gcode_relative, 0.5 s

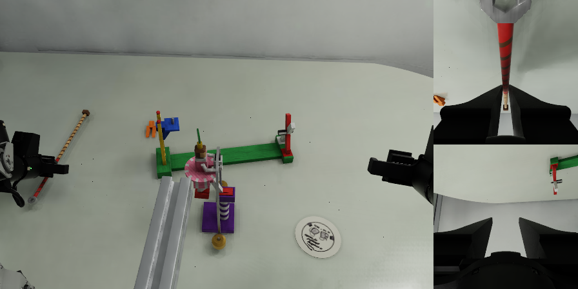R 260 -327 267, 81 -12 -58, 15 99 0, 40. L 380 416 35, 67 -5 -74, 6 100 -2, 8. Camera -122 -37 708, 66 5 -75, 8 -100 0

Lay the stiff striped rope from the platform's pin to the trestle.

T1 G91 G1 X0.0 Y0.0 Z0.0 A0.0 B0.0 C0.0 S40.6
T2 G91 G1 X24.5 Y-54.9 Z30.9 A0.9 B0.9 C-10.2 S0.0
